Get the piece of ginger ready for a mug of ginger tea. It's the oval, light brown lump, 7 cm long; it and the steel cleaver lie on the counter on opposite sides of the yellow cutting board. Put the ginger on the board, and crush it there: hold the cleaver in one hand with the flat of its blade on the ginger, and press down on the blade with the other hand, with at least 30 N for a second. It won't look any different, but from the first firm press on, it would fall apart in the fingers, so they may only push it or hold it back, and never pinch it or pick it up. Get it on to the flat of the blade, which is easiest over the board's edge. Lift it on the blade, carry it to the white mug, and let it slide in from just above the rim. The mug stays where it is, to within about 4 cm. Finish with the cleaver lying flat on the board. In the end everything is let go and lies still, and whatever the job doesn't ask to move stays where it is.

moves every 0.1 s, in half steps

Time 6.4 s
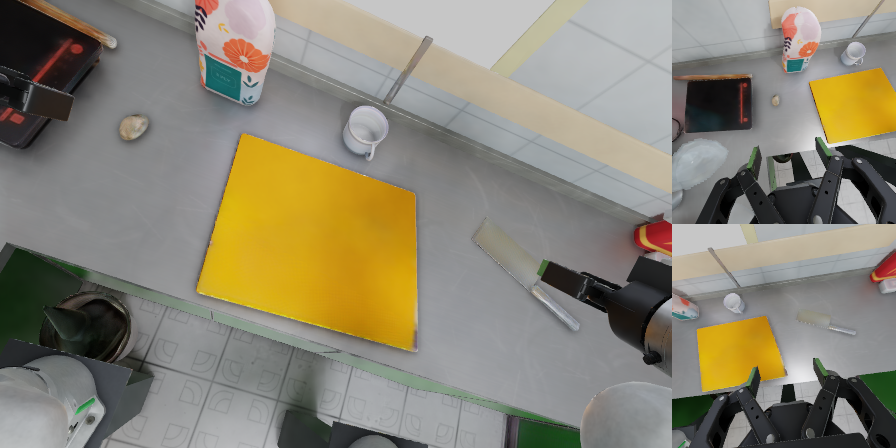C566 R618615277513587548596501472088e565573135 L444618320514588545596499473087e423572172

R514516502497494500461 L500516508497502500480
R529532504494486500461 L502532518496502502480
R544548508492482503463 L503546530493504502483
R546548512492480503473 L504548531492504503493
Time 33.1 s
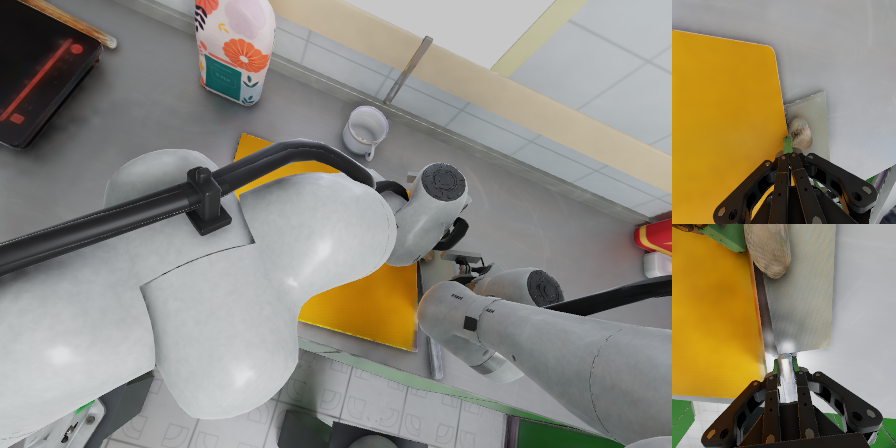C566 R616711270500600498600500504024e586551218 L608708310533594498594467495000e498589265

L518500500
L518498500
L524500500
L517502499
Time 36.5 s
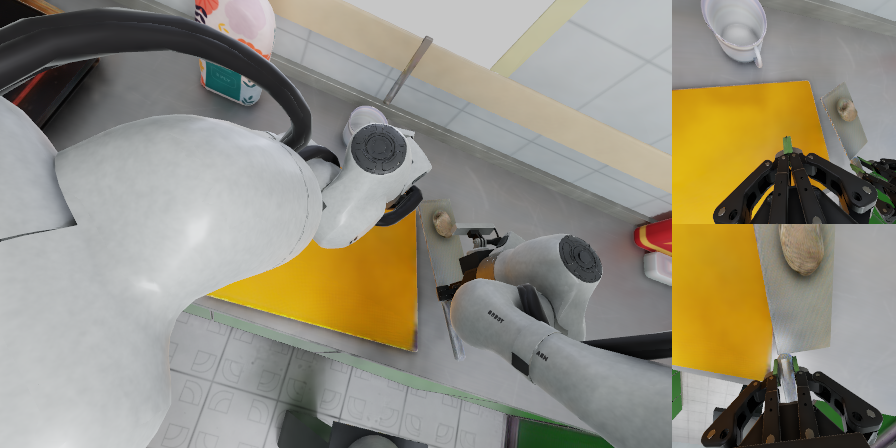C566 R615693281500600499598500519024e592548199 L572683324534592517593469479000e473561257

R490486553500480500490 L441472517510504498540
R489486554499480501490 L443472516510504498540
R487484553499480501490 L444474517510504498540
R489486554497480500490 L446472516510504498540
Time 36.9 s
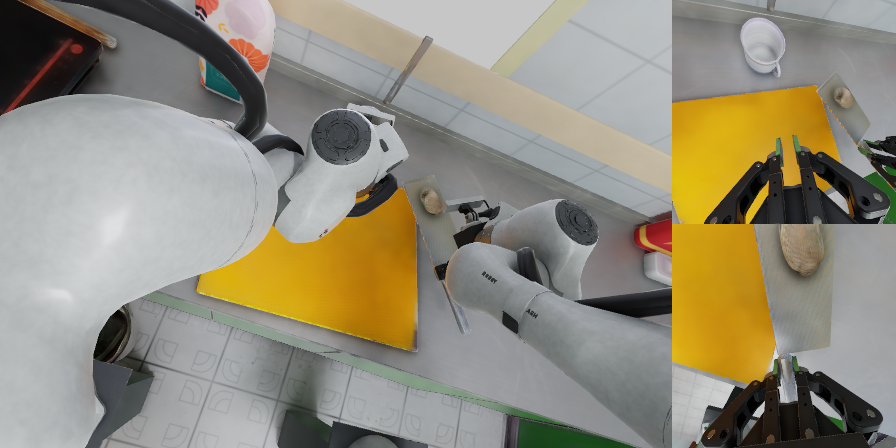C566 R613689292501600499594500535024e589548206 L561677328536591522592470475026e465556254

R484484553497482500490 L443472516511506497540
R486482552497484500490 L444472517510504498540
R484484548496486499490 L443472516510504498540
R484488542494490497490 L446472516511506499539
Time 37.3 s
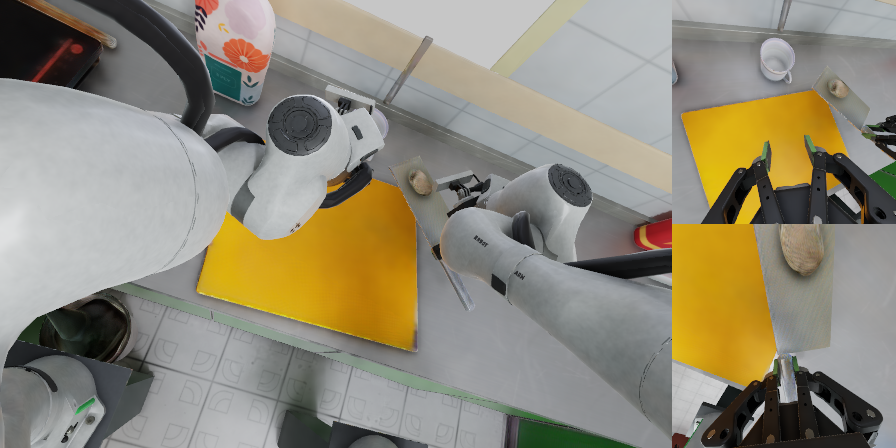C566 R610686302502600497589499545024e586549212 L549671332537588528591471470063e457552250

R485486540494492497490 L444474517510504498529
R484486539494492497490 L443474516510504498520
R485488535491494498490 L446470516511506497511
R482488532491496498490 L443472516511504497500
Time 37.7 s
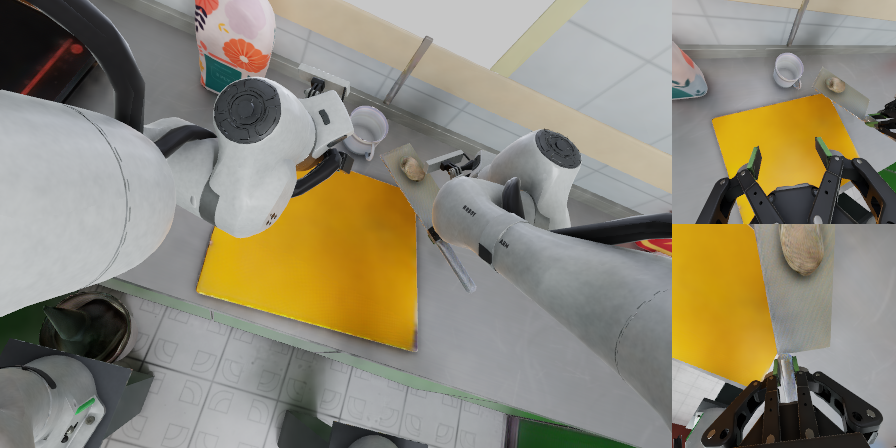C566 R608683310505600493587499550024e582550218 L537665337540585533589472465087e450549245

R479486535490498496490 L444472514510504498500
R481486534491500495490 L450474514510504498500
R482486529491500495490 L455480514507502498500
R483488528493500496490 L469486507506502500500
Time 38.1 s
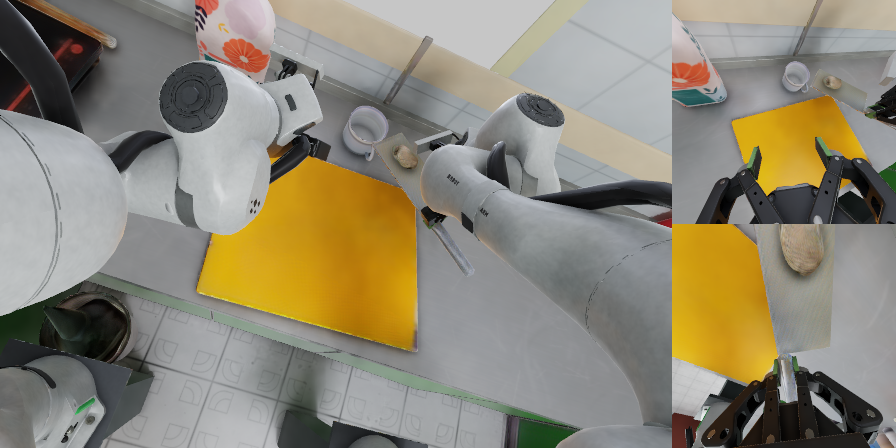C566 R604680316508599487586499550024e578553224 L527660340541583537588473462087e445548241

R484490524491500498490 L479490505506502500500
R484490524493500496490 L481490507
R485494519493500496490 L482494502504502498500
R491496510 L492494500
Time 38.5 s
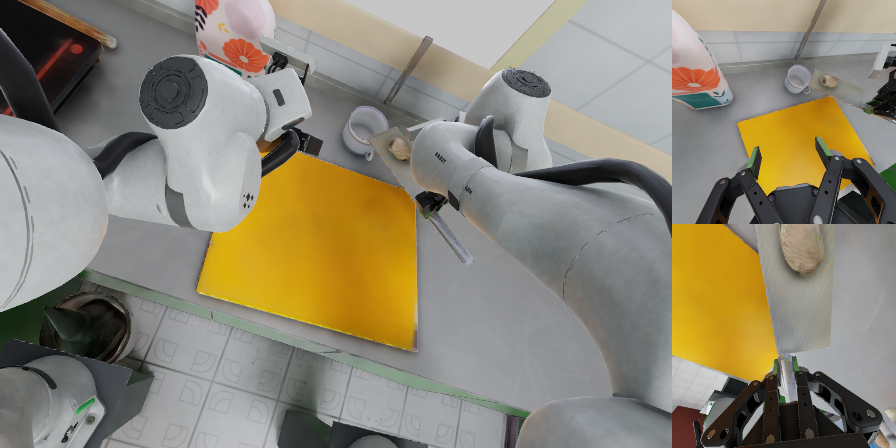C566 R601678320511598483586499551024e576555228 L524659341542582539588473460087e443547239

R495496509 L496500499
R493496510497502500490
R489496512496502499490
R488496513494500497490
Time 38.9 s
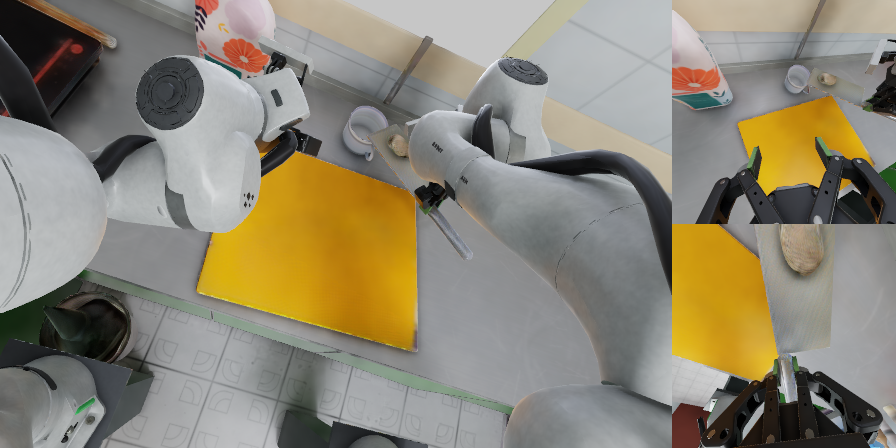C566 R601676322512597481587499550024e575556230 L524658341543582539588473460087e443547239

R489496512
R495498506
hold
R496504499
